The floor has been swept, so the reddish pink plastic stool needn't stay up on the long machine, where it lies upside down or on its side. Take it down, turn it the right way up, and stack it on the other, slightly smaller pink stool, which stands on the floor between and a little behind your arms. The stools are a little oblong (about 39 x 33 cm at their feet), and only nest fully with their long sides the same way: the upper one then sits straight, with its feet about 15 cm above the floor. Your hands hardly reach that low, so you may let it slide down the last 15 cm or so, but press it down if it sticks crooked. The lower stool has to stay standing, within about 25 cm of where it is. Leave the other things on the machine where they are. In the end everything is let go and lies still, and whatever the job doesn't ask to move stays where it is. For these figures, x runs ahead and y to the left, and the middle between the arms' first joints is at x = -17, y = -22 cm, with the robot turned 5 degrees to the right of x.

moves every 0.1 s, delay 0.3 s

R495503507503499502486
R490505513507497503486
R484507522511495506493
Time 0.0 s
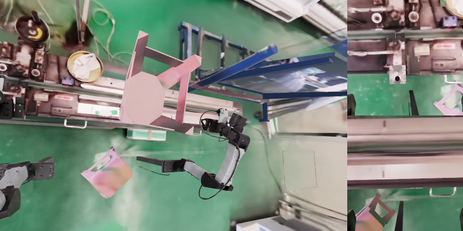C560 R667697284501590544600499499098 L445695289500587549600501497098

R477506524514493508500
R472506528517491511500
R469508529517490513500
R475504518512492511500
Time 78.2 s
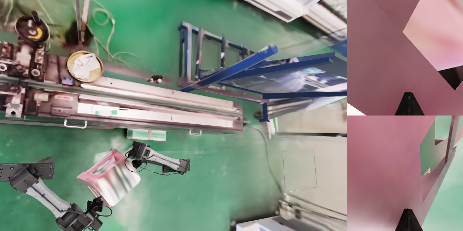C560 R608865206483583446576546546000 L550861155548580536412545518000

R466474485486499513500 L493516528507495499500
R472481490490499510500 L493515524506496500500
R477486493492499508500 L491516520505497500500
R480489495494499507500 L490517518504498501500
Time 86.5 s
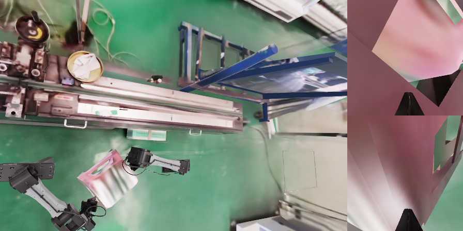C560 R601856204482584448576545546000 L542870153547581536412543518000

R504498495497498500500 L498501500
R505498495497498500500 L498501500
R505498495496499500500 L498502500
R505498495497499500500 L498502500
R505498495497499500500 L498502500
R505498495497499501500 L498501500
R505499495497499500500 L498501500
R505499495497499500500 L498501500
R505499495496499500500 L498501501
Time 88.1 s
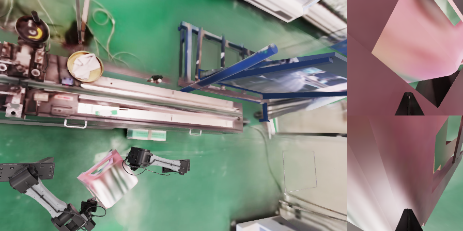C560 R601856204481583448576546546000 L542871153546581536411543518000

R506499495497499500500 L502498499
R507499494496498499500 L502498498
R506499495496499500500 L502498498
R510498498497499500500 L498495495
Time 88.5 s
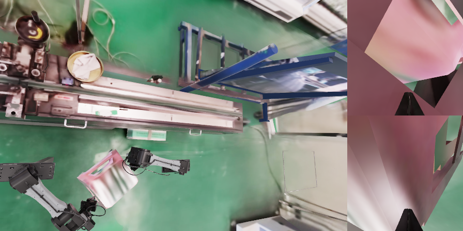C560 R601856204481583448576546546000 L541871154546582536411542518000

R515497501497499499500 L495493492
R515497503497499500500 L494491490
R515497502 L499489488
R519499502 L502487488498498498500
R523500503499499496500 L504485487498498498500
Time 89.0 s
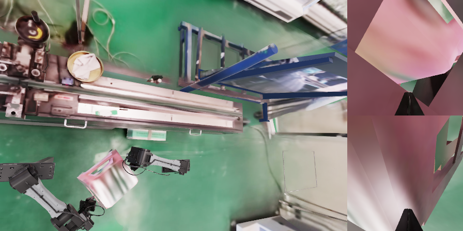C560 R601855205479582447574548546000 L538872154545582536411540520000

R525501504500500496500 L503483486498498498500
R525501505500500496500 L503482484497498498500
R527502503500500495500 L504481482497498497500
R525502502500499495500 L506482483497498497500
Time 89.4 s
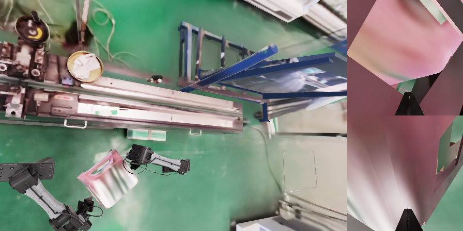C560 R601854206478582447573550546000 L536872154545582537411540520000

R524502499500499494500 L508484485497499497500
R522503498500499495500 L509485488497499498500
R522503498499500494500 L510485489498498498500
R523503498499500494500 L510485488498498498500
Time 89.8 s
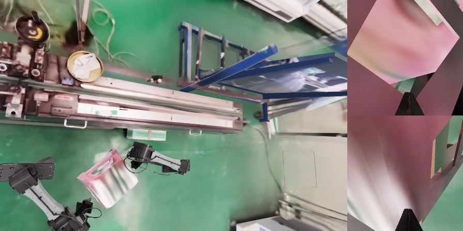C560 R602853208477582447572551547000 L534871152545582536411540520000

R522503498499500494500 L512485486497498497500
R521503498499500494500 L513485485496499496500
R521503498499501494500 L513485485496499496500
R520503499500501495500 L512485486497499497500
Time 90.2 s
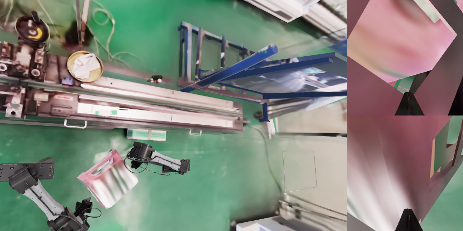C560 R602853208477582447572551547000 L533871153544582537410539520000

R521503498499501495500 L512485486497499497500
R521503498499501494500 L512485485497499497500
R521503498499501494500 L512485486497499497500
R521503498499501494500 L513485485496499497500
R521503498499501494500 L513485485497499497500
R521503498499501494500 L512485486497499497500
R521503498499501494500 L513485485496499497500
R521503498499501494500 L513485485496499497500
R519503498500500495500 L512485485497499497500
R516503498500500496500 L512485486497499497500
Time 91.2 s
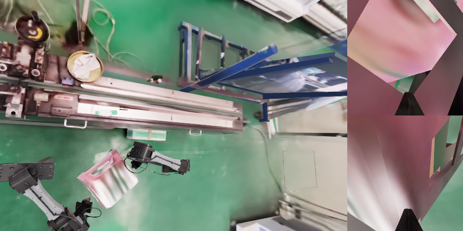C560 R603853208478582447573550547000 L533871153544582538410539520000

R513504498500499497500 L513485485497499497500
R512504498500500497500 L513485486497499497500
R511504498 L513485485496499497500
R511504498500500497500 L513485485496499497500
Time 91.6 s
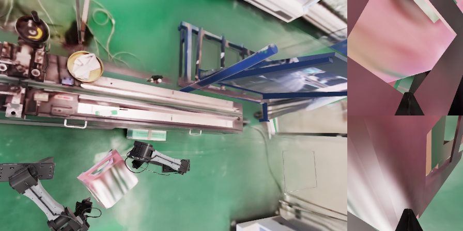C560 R604853208479582446574549546000 L533871153544582537410539520000

R512504498500500496500 L512485486497499497500
R512504498500500497500 L512485486497499497500
R510488499 L513469483497499497500
R509472500 L514454481498498497500
R502453501500500498540 L516435478497498496500
R489443504501500502540 L517423474497498496500
R487439503501500503540 L514419478497498496540
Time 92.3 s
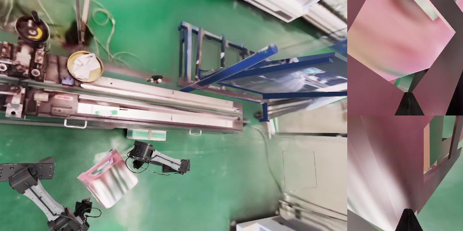C560 R608849206482582445575547546000 L533868154543582539410538521000

R491439499500500502540 L512420482498498496540
R495442494499500501540 L509423489499498496540
R495444492499501502531 L508424493499498497540
R496453490499501501516 L508423495499498496540
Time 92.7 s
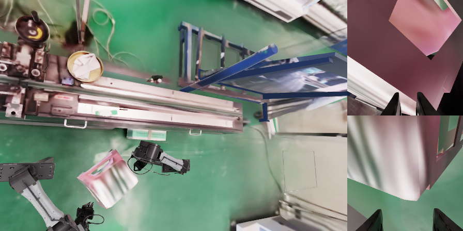C560 R605826208480582446575549546075 L535843149543582538410538520044

R498460490498501500506 L508422496498498496529
R499477493 L509437495498498496514
R499490495 L509455496498498496505
R502499495 L507471499499498496500
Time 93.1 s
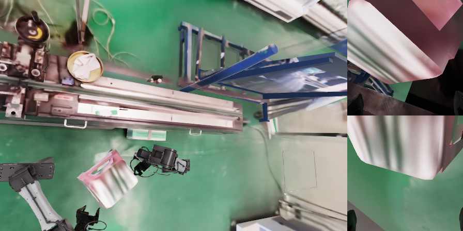C560 R603811206478581446574550545097 L535824149542582540409537520093

R502500496 L504478503500498497500
R502500496 L505477503500498497500
R502500496 L507474500499498496500
R501500496 L508473498498498496500
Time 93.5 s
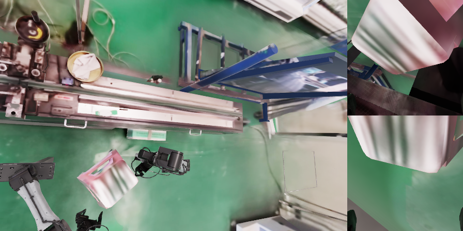C560 R604808206478581445574550544097 L536816148543582539410538519097

R502500496 L508473498498498496500
R502500496 L507477499499498496500
R501500496 L507480499499498497500
R501500496 L507483499499498497500
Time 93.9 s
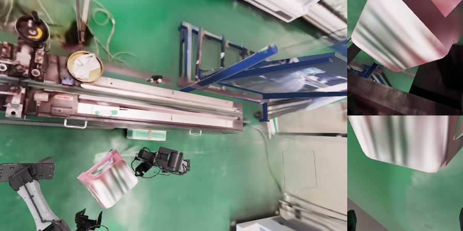C560 R604808206478581445574550544097 L536813148543582539410538519097

R501500496 L507483498499498496500
R501500496 L507483497498499496500
R501500496 L508483498498499496500
R502500496 L508483498499498496500
